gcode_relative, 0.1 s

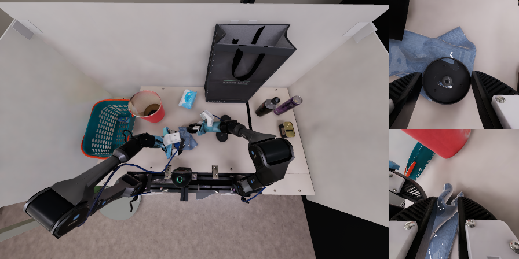R 308 8 53, 9 90 -42, 64 -37 -67, 29. L 213 68 49, 10 -51 -85, -98 -19 0, 71. Camera 110 -25 690, 28 0 -96, 1 -100 0

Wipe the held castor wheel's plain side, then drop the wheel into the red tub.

T1 G91 G1 X0.0 Y0.0 Z0.0 A0.0 B0.0 C0.0 S28.1
T2 G91 G1 X10.7 Y-0.7 Z0.1 A0.0 B0.1 C-0.2 S55.4
